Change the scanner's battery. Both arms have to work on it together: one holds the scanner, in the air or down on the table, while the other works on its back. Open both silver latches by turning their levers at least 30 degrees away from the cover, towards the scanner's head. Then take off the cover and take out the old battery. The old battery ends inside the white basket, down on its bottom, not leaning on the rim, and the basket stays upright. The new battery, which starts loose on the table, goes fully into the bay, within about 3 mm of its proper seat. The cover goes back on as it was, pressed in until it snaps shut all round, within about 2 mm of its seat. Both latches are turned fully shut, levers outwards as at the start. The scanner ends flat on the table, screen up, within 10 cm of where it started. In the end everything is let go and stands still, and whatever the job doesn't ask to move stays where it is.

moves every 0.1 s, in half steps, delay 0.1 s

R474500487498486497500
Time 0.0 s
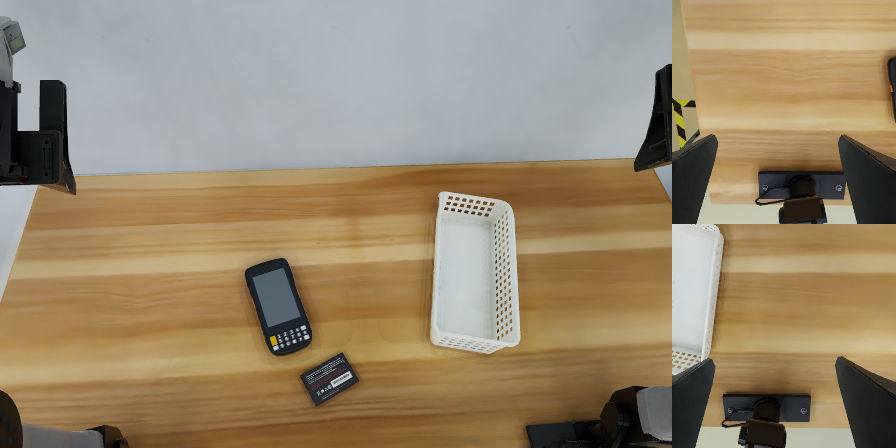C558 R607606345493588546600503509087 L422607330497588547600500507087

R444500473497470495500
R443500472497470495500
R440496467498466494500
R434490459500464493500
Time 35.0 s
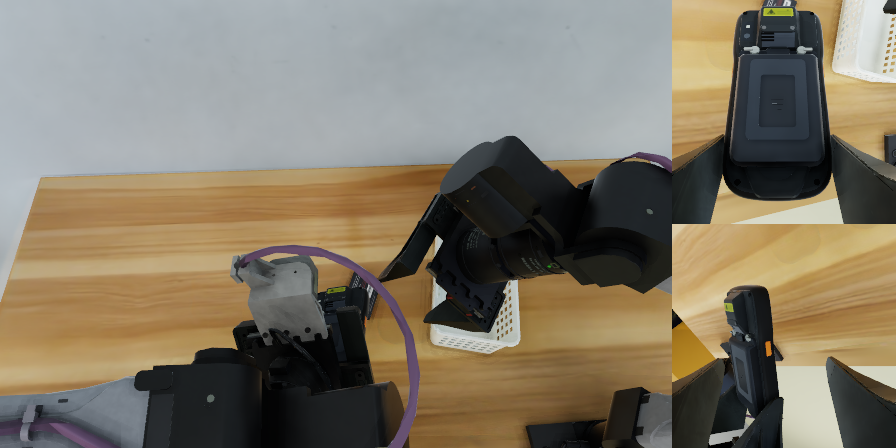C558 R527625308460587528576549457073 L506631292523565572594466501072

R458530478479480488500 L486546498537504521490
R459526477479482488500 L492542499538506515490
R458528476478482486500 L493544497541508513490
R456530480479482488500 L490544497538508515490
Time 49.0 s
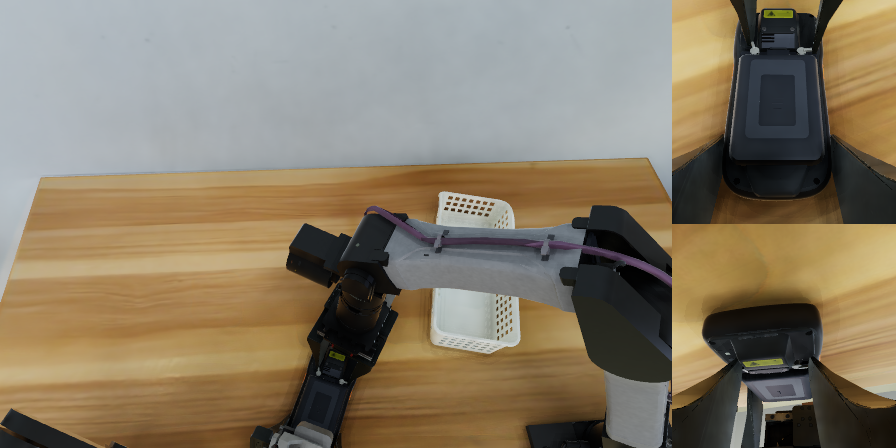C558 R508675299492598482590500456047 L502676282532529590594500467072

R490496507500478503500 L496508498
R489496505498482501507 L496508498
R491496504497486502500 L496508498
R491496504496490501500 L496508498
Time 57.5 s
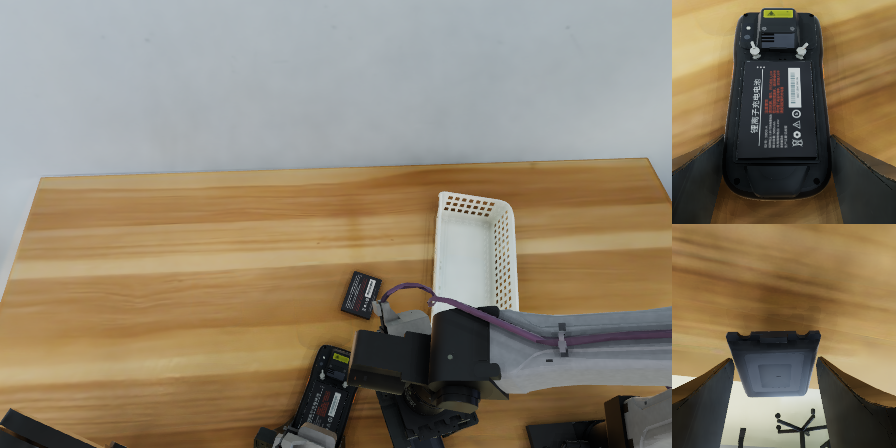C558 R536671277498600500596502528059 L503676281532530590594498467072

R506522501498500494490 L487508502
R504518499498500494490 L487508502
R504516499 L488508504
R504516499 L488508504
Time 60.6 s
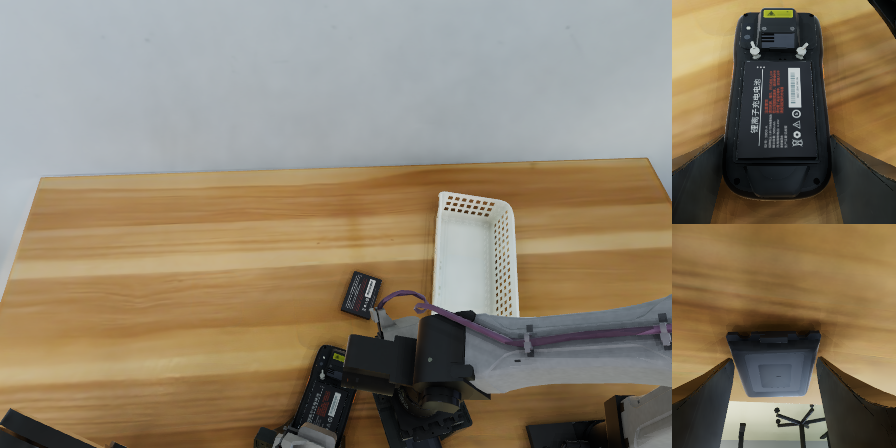C558 R537677277503600497596498527060 L503676281532530590594498467072

R498498501500500500522 L487508502
L488508504
L488508504
L488508504
L487508502
R493488500 L487508502
R488480501 L488508504
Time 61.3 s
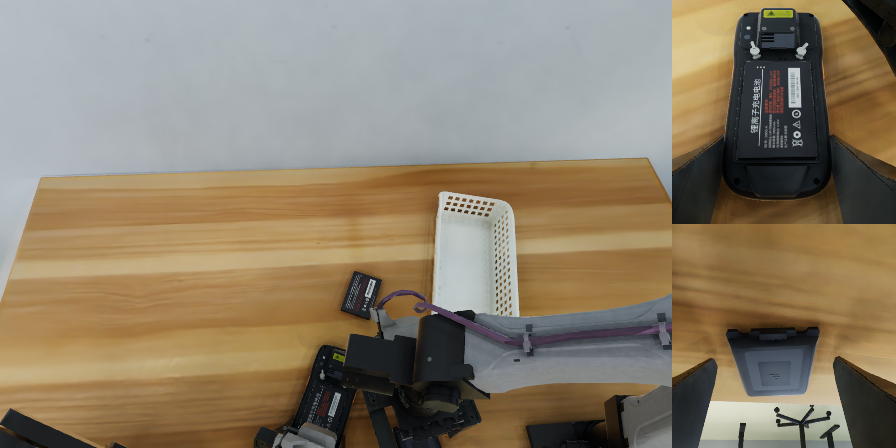C558 R537677277503600497596498527084 L503676281532530590594498467072

R488472501 L488508504
R490470500 L487508502
R493468500 L487508502
R490464500 L488508504
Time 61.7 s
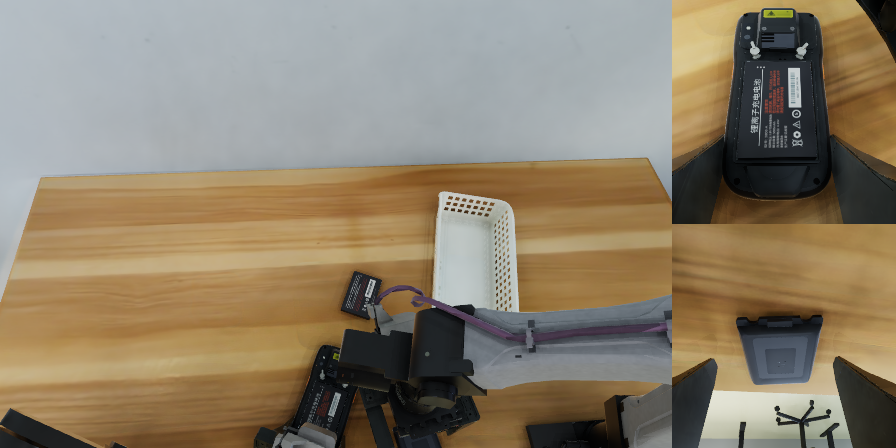C558 R536674277504600497596497527084 L503676281532530590594498467072

R492464503 L488508504
R492462506 L488508504
R481444536502512506494 L488508504
R468424562503522508494 L487508502
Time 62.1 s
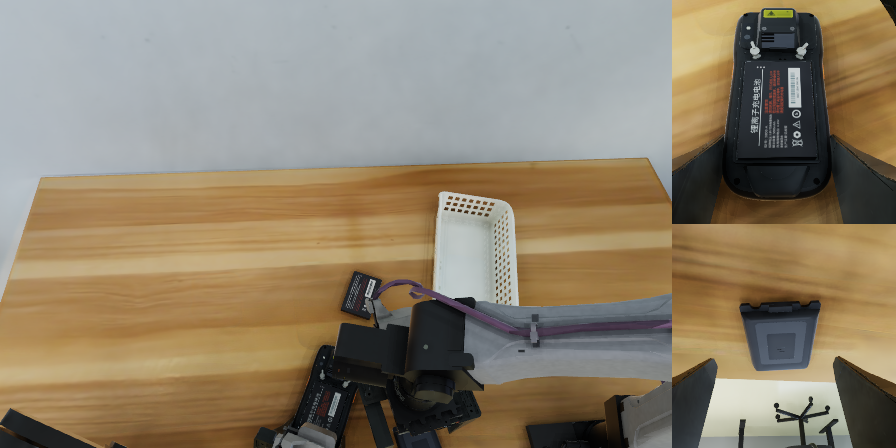C558 R535671277505600497596496527084 L503676281532530590594498467072

R450414585503532510489 L487508502
R446418590503536508492 L488508504
R439448570501538504492 L488508504
R432470546501540502495 L488508504
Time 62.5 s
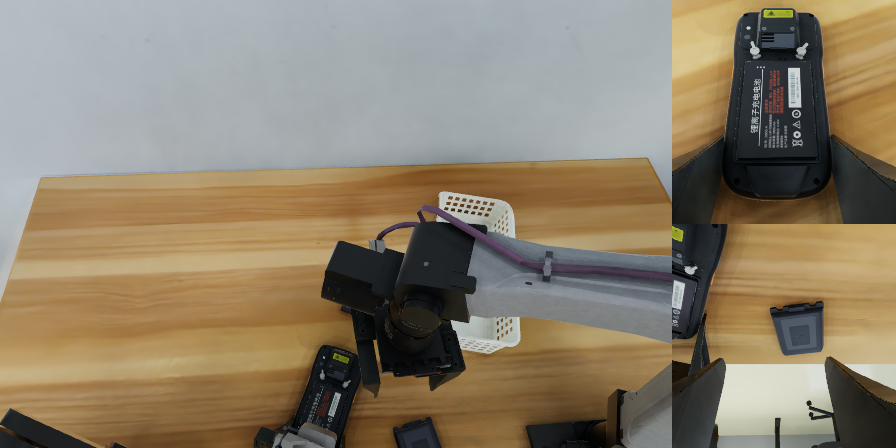C558 R528656292501600497599499510070 L503676281532530590594498467072

R428502509500540500500 L487508502
R425520487498542501500 L487508502
R435526475498536501500 L488508504
R434530466500534503500 L488508504
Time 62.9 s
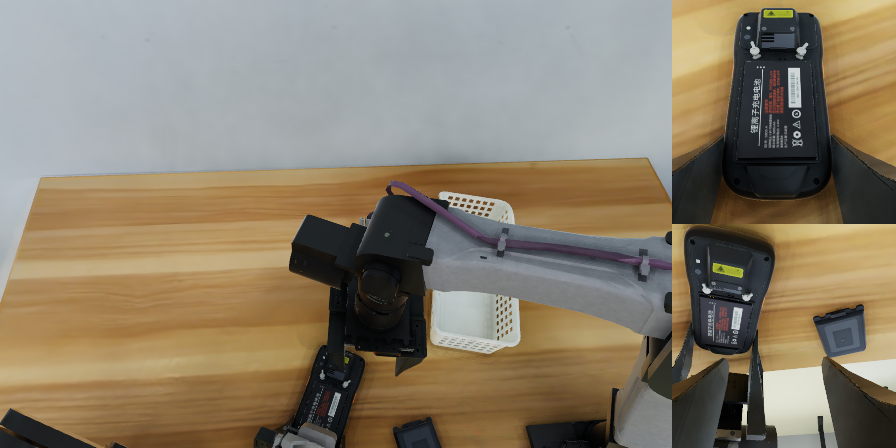C558 R517656295501600497600498492067 L503676281532530590594498467072

R436530465501532504500 L488508504
R443530464500528503500 L487508502
R452526468498526501500 L487508502
R461518476500520503500 L488508504
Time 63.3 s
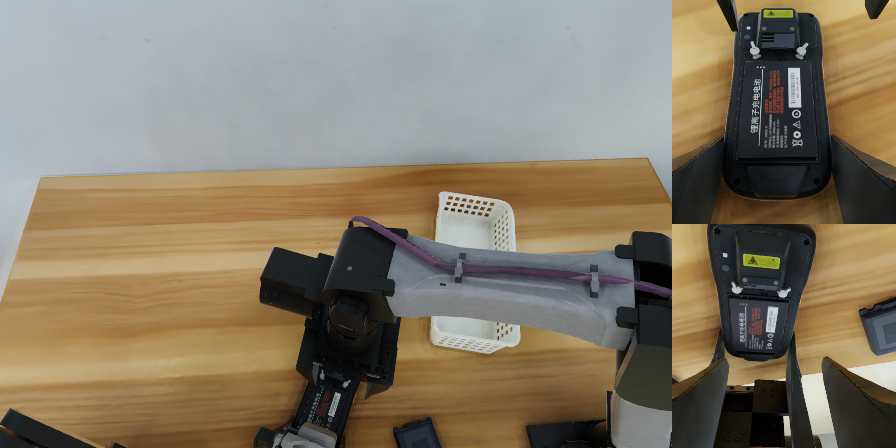C558 R509662290500600497598499479067 L503676281532530590594498467072

R471518484501516502500 L488508504
R479518488501512502500 L488508504
R483520490501508502500 L487508502
R487520489501506502500 L487508502
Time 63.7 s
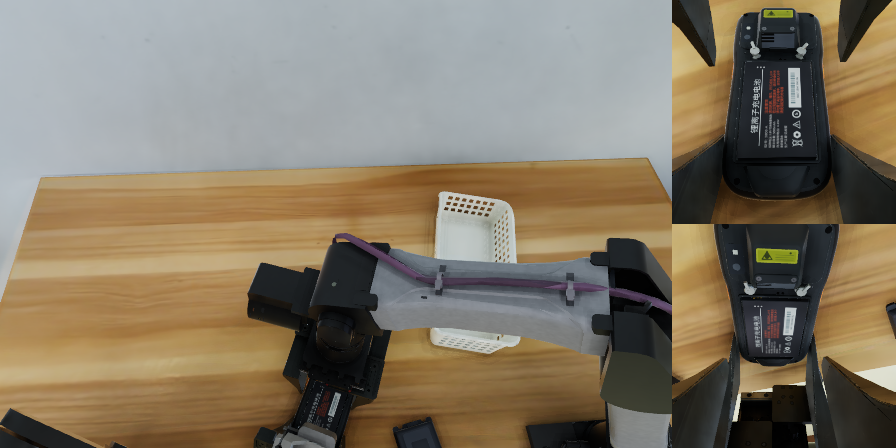C558 R505665289499600497596500472067 L503676281532530590594498467072

R494522487 L488508504
R498526487 L488508504
R502532486499504496500 L488508504
R507532485498504494500 L487508502
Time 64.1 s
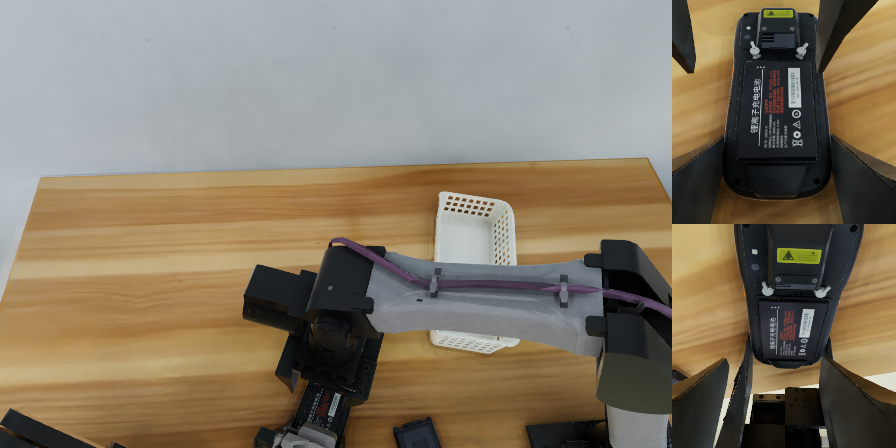C558 R502666289496600497596503471067 L503676281532530590594498467072

R511526485500504493500 L487508502
R511520485498502494500 L488508504
R510518486 L488508504
R510518486 L488508504
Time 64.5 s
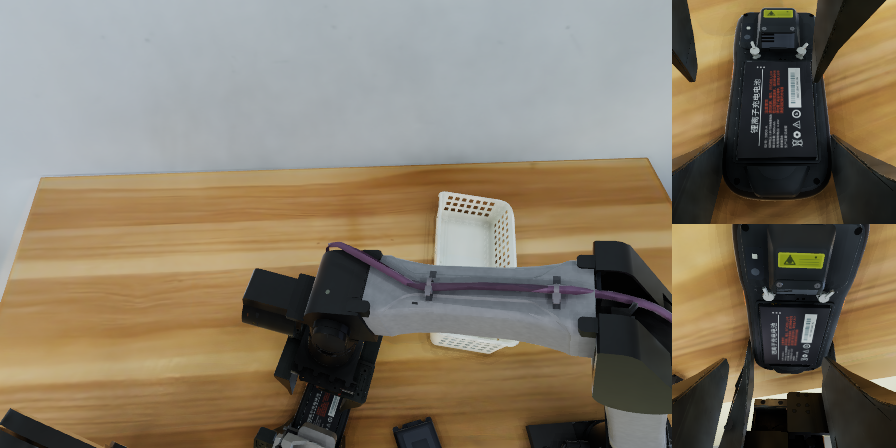C558 R502668289496600497595503470067 L503676281532530590594498467072

R511518487498502494500 L488508504
R509514489 L487508502
R505508494 L487508502
R502504496 L488508504
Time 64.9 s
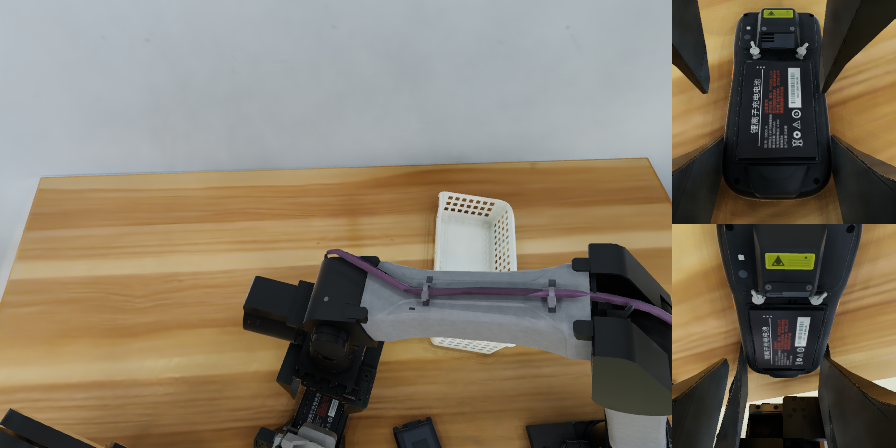C558 R503669287498600497595501470067 L503676281532530590594498467072

L488508504
L488508504
L487508502
L487508502
L488508504
R503506498 L488508504
R505512497 L488508504
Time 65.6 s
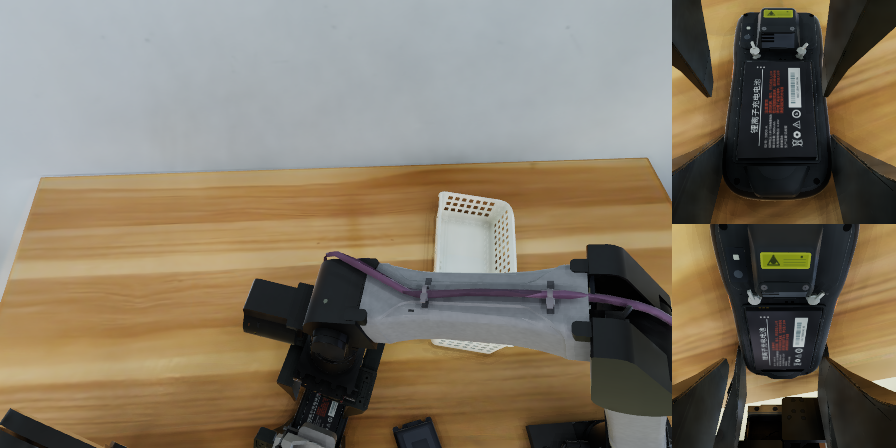C558 R503670287499600497595500469067 L503676281532530590594498467072

R508514497 L487508502
R507510495499500498500 L487508502
R503510498 L488508504
R502512499 L488508504
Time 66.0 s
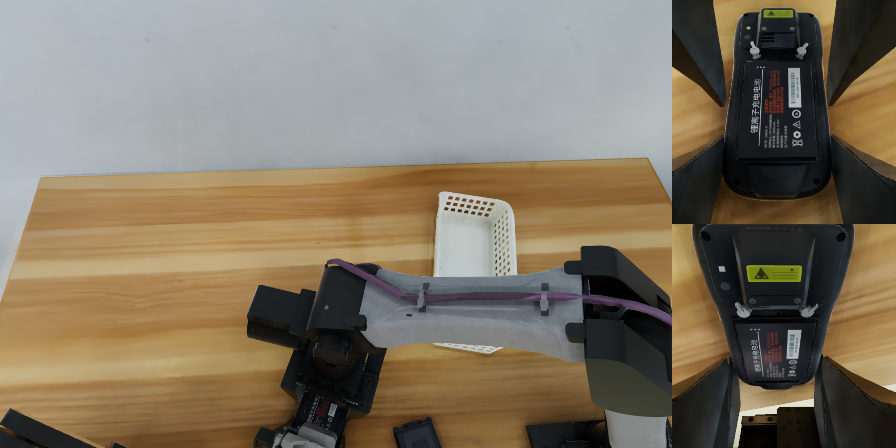C558 R504673286500600496595499469067 L503676281532530590594498467072

R502512499 L488508504
R503508500 L487508502
L487508502
L488508504
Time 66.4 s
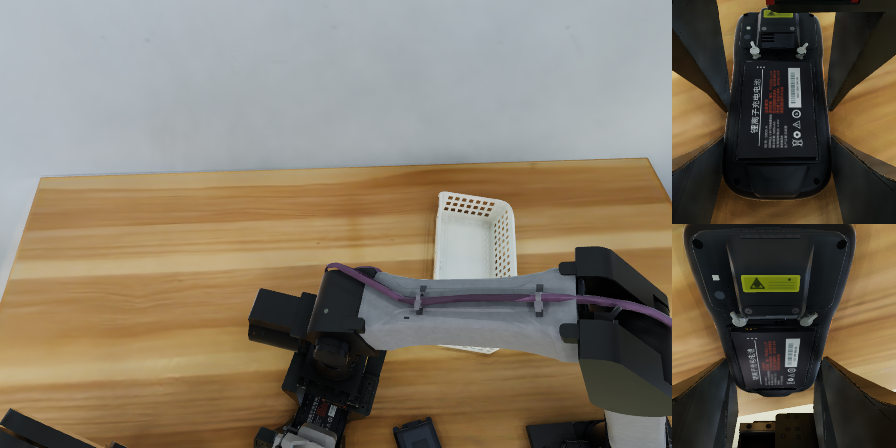C558 R505674286500600496595499469067 L503676281532530590594498467072

L488508504
L488508504
L487508502
L487508502
L488508504
L488508504
L488508504
L488508504
L487508502
L487508502
R500498500500500500460 L488508504
R500498500500500500460 L488508504
R500498500500500500460 L488508504
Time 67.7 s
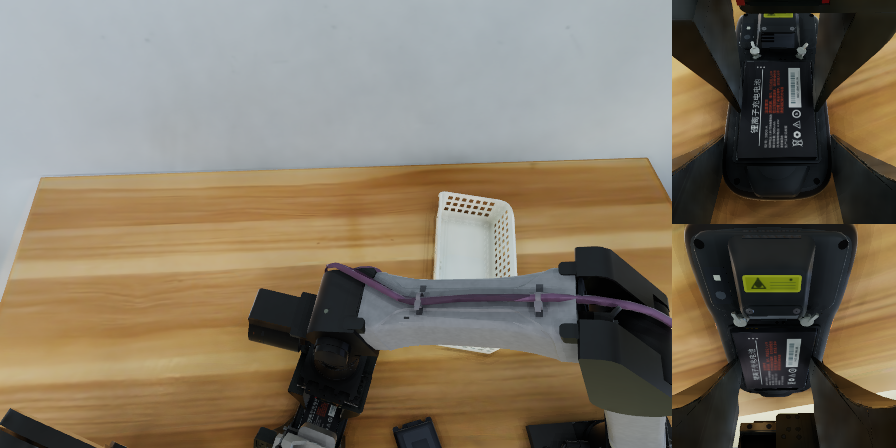C558 R505674286500600496595499469048 L503676281532530590594498467072

R500498500500500500460 L487508502
R500498500500500500460 L487508502
R500490500 L488508504
R500482500 L488508504
R498464504 L488508504
R497446507 L487508502
R513426540502498503490 L487508502
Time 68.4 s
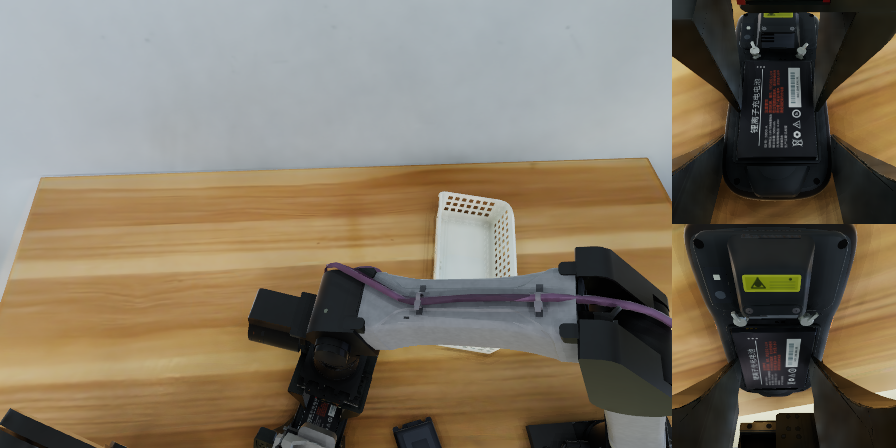C558 R505674286500600496595498469049 L503676281532530590594498467072

R528410571503494505490 L487508502
R534408589506492508490 L485508503
R520410594507490517490 L486508505
R520412584510486517490 L486508505
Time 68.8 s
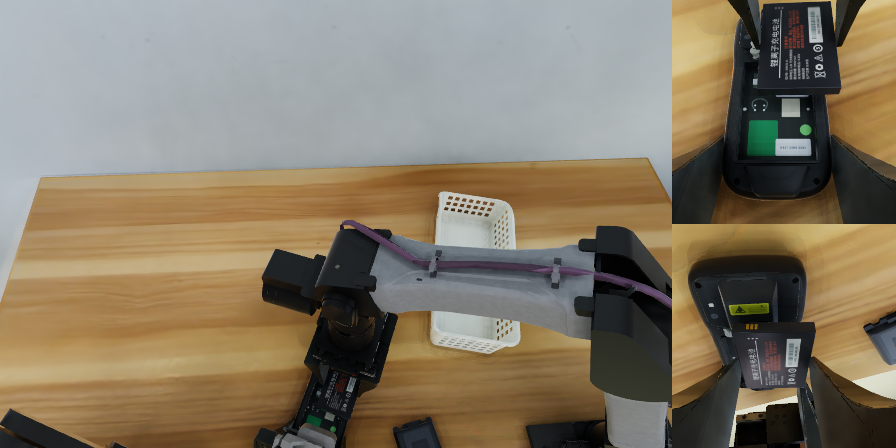C558 R511668295506600493594492468049 L503676281533530590594498467072

R512426558509486516490 L486508505
R518430556510486515490 L486508505
R528430561511486512490 L486508505
R538426571511486512490 L486508505
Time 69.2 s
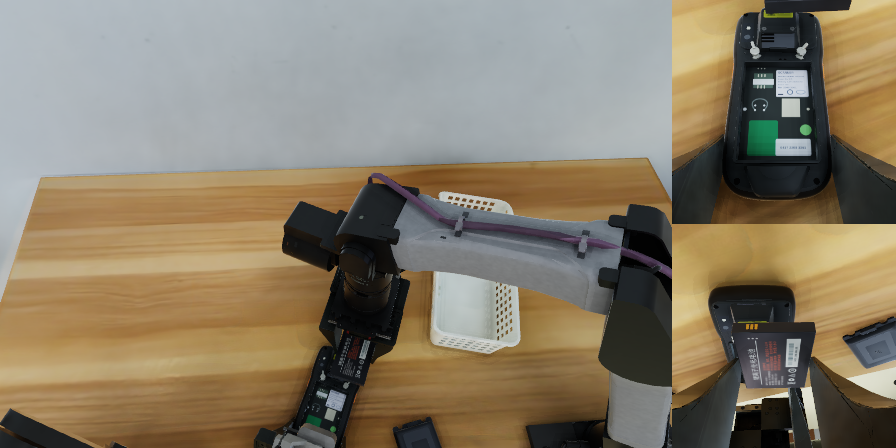C558 R515663303504600493596494471049 L503676281533530590594498467072

R547426577512488514490 L486508505
R555432571514486512490 L486508505
R562438564513486511490 L486508505
R573450554513486508490 L486508505
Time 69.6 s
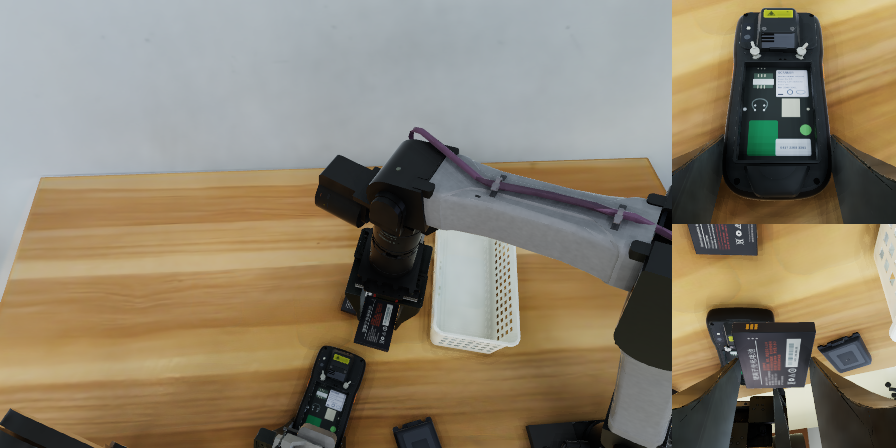C558 R523657313503600493596496474049 L503676281533530590594498467072

R583462544511486505490 L486508505
R589470540508486501490 L486508505
R564474528508486501490 L486508505
R566476527510486503490 L486508505
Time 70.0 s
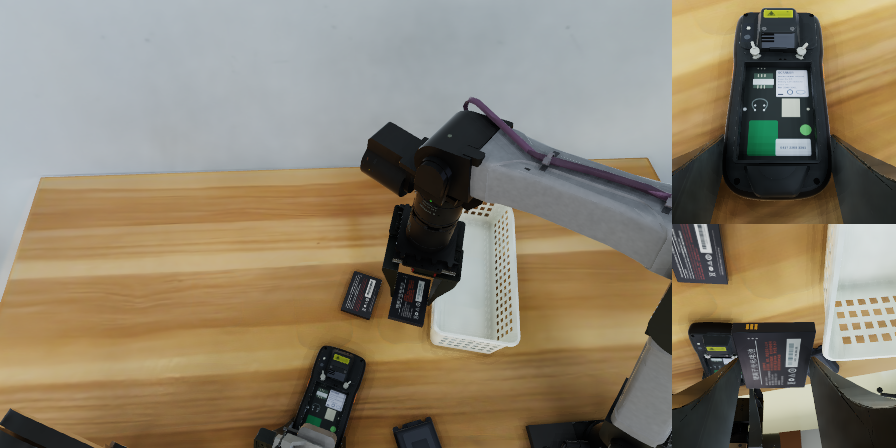C558 R534653321501600494597498476049 L503676281533530590594498467072

R574478528510488503490 L486508505
R584476531508488501490 L486508505
R568476530510490503490 L486508505
R556478524511488502490 L486508505
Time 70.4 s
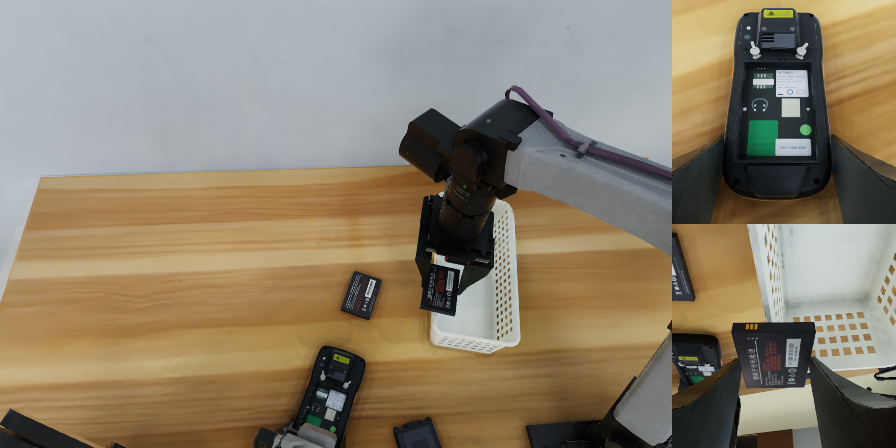C558 R547653325501600494598497478049 L503676281533530590594498467072

R551480520510488503490 L486508505
R548480520510490503490 L486508505
R544480520511492502490 L486508505
R536480516511492502490 L486508505
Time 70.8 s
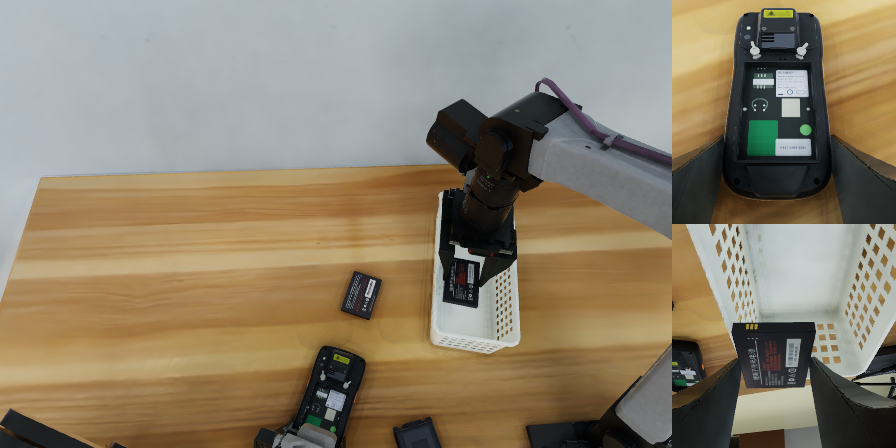C558 R554653328501600493598497481049 L503676281533530590594498467072

R530480515511492502490 L486508505
R528482515511492502490 L486508505
R526482513511494502490 L486508505
R526482513510494500490 L486508505
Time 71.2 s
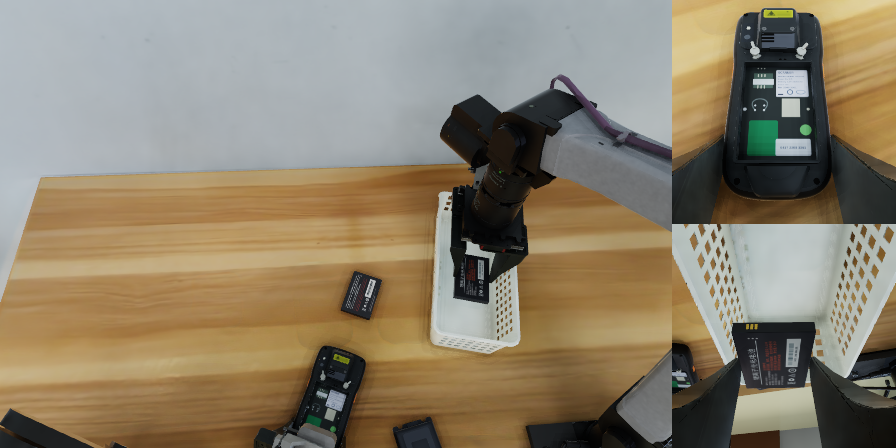C558 R558653329501600494599498483049 L503676281533530590594498467072

R526480513510496500490 L486508505
R523480511510496500490 L486508505
R517480507510496500490 L486508505
R513480505508496501490 L486508505
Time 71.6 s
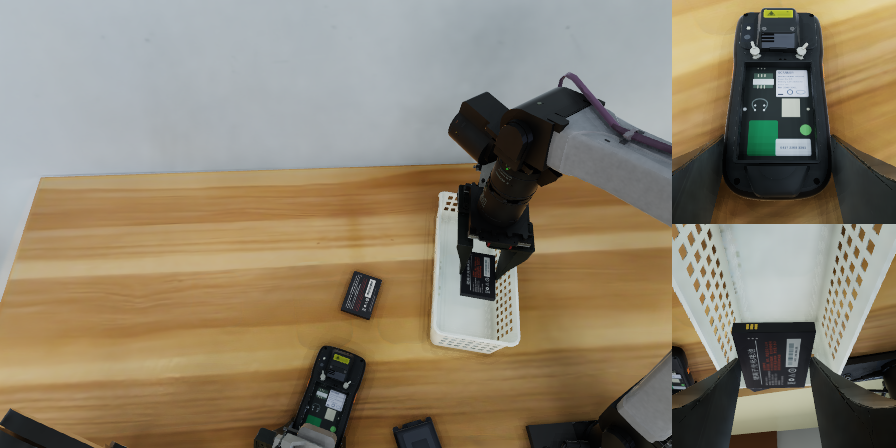C558 R560653330501600494599498484049 L503676281533530590594498467072

R512482506508498501490 L486508505
R512482506508498501490 L486508505
R510484503508498501490 L486508505
R507490503 L486508505
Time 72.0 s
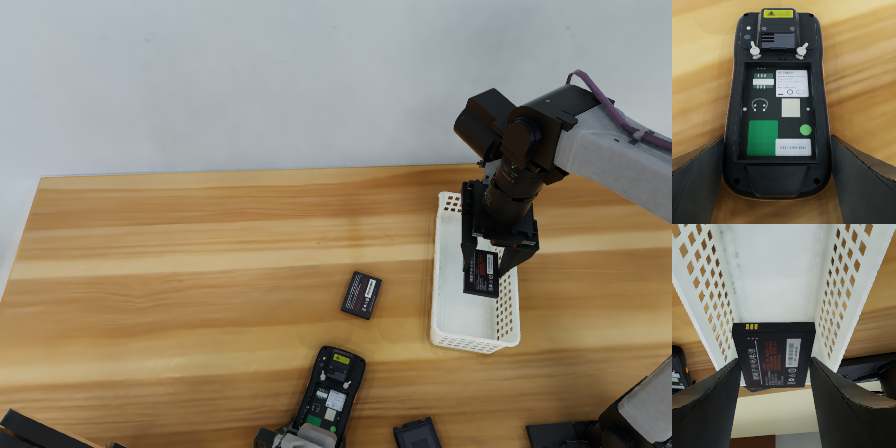C558 R561651331500600496599499485049 L503676281533530590594498467072

R503498500 L486508505
L486508505
L486508505
L486508505
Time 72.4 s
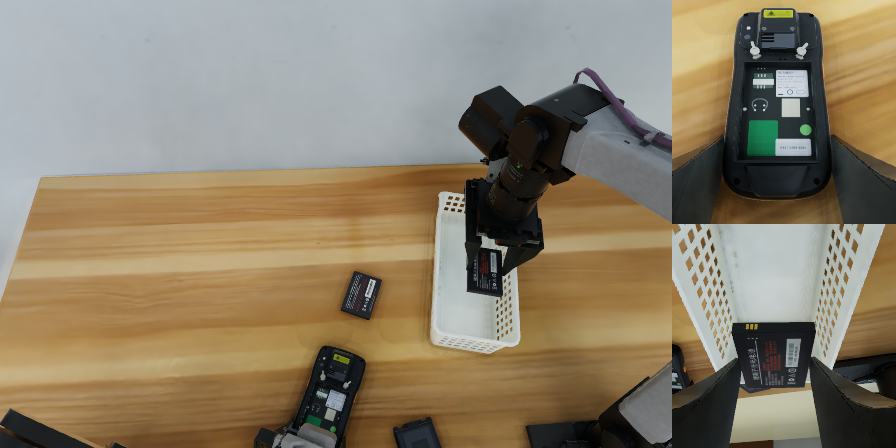C558 R561650331500600498599499486049 L503676281533530590594498467072

L486508505
L486508505
L486508505
R501524512 L486508505
R503546522 L486508505
R506564518 L486508505
R505578511492498496490 L486508505
R506582501491498494490 L486508505
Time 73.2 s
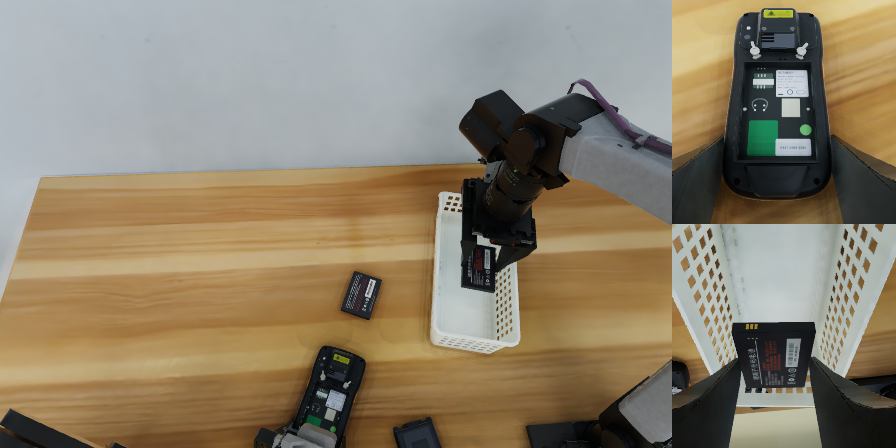C558 R561656335498600502599502485049 L503676281533530590594498467072

R505576497491498494490 L486508505
R505560494492498496490 L486508505
R504552495492500496490 L486508505
R504546495492500496490 L486508505
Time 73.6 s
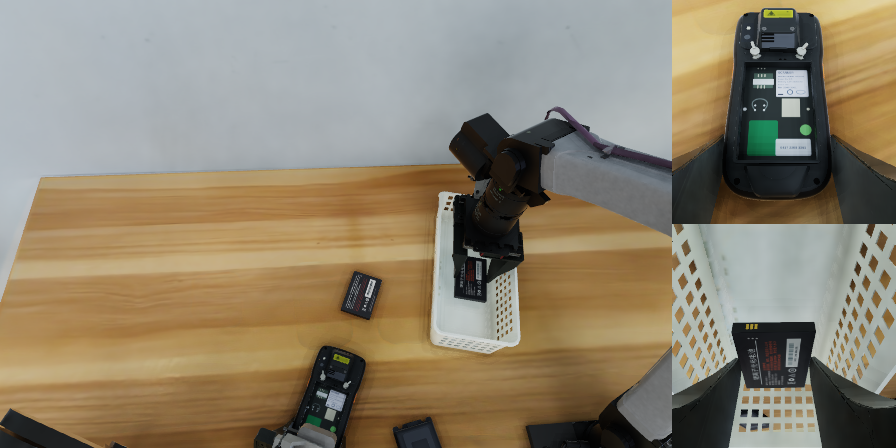C558 R561666335499600501599501486049 L503676281533530590594498467072

R504542495493500497490 L486508505
R504538495495500496490 L486508505
R504530495493500497490 L486508505
R502528496492500496490 L486508505
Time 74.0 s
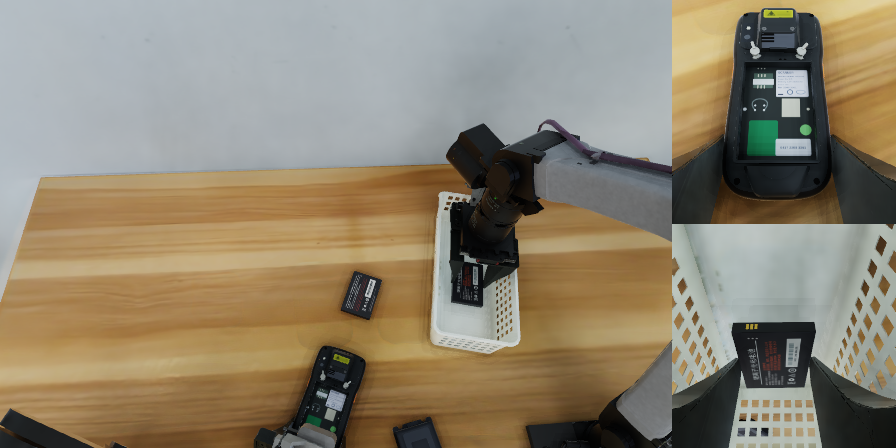C558 R562671335499600501599501486049 L503676281533530590594498467072

R502530496493500497490 L486508505
R500532497495500496490 L486508505
R502532496493500497490 L486508505
R502528496493500497490 L486508505
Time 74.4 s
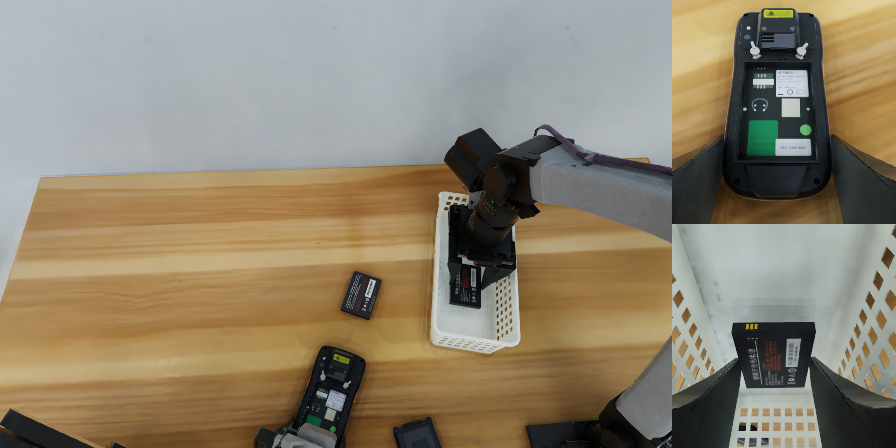C558 R561673335499600501599501486049 L503676281533530590594498467072

R503522493493500497490 L486508505
R503518493493500497490 L486508505
R501516494493500497490 L486508505
R501516494495500496490 L486508505
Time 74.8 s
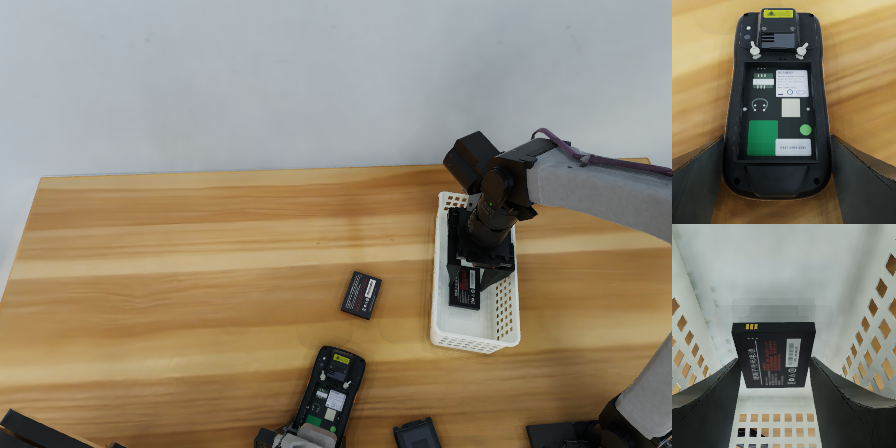C558 R562674335499600501599501486049 L503676281533530590594498467072

R501516494495500496490 L486508505
R502512496 L486508505
R502508499 L486508505
L486508505
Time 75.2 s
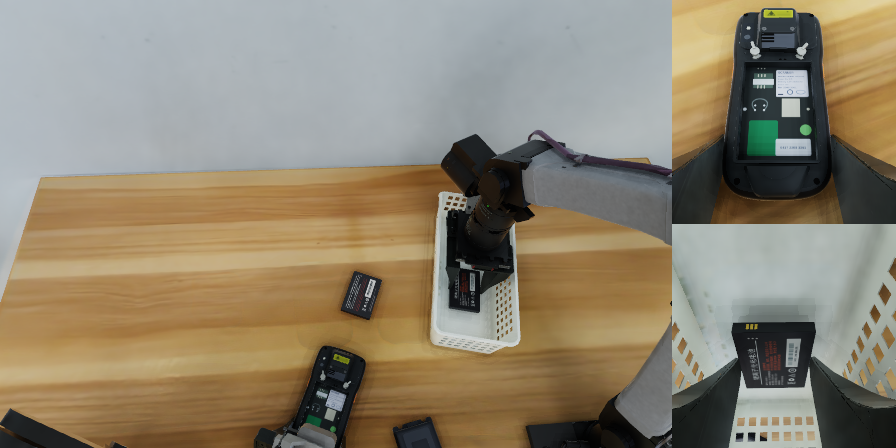C558 R562676335500600498599500486049 L503676281533530590594498467072

L486508505
L486508505
L486508505
L486508505
L486508505
R500500500500500500514 L486508505
R500500500500500500511 L486508505
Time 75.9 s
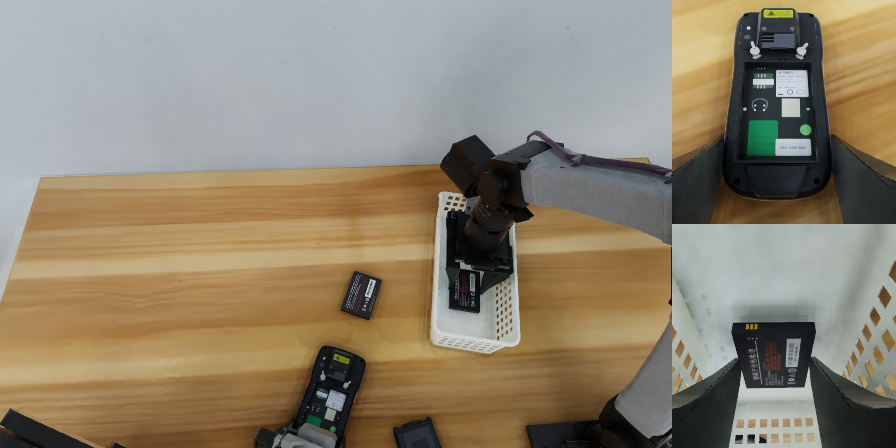C558 R562676335501600498599499486049 L503676281533530590594498467072

R500500500500500500510 L486508505
L486508505
L486508505
L486508505
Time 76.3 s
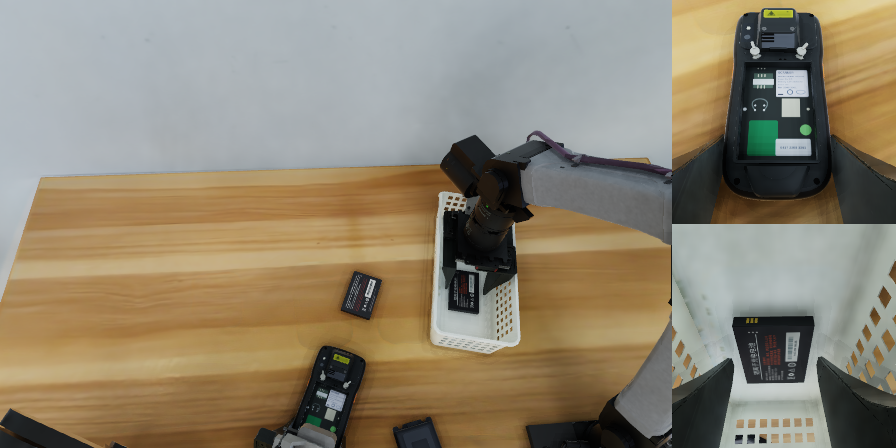C558 R562676335501600498599499486059 L503676281533530590594498467072

R498476501 L486508505
R498452504 L486508505
R494426512 L486508505
R486406525508500504500 L486508505
R484392526510500507500 L486508505
R484380526513500508500 L486508505
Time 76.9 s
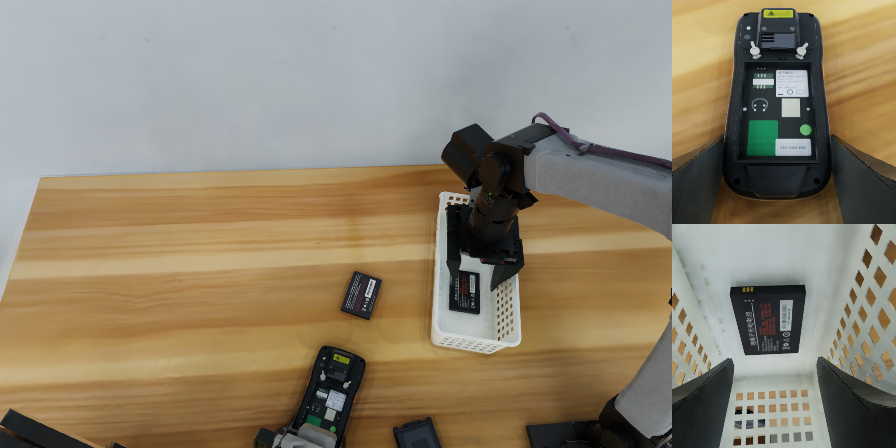C558 R563670334504600493599496486059 L503676281533530590594498467072

R467384523514502510500 L486508505
R452392522514504510500 L486508505
R428424512513508508500 L486508505
R409454503509512506500 L486508505
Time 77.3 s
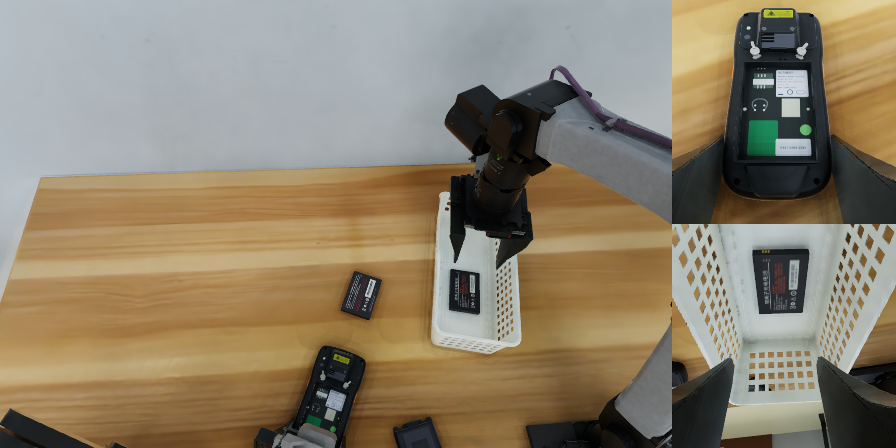C558 R560655336503600494599496486059 L503676281533530590594498467072

R403480498505514504500 L486508505
R433492496501514502500 L486508505
R433492496501516502509 L486508505
R423486498502518503509 L486508505
